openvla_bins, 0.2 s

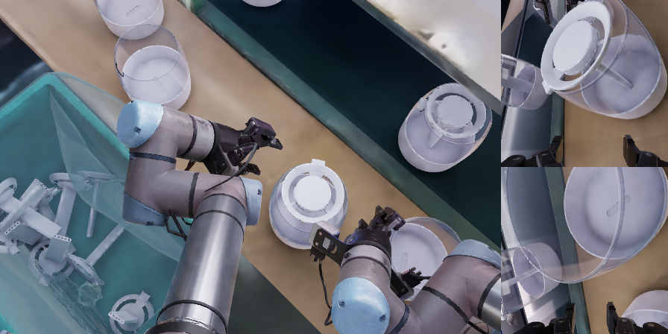R 231 99 927, 28 -32 90, -67 61 42, 36. L 32 -20 980, 69 15 70, -59 68 43, 68. Camera 1066, 0 -31 -95

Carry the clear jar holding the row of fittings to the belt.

120 143 126 130 126 120 105 128 128 128 128 128 128 196
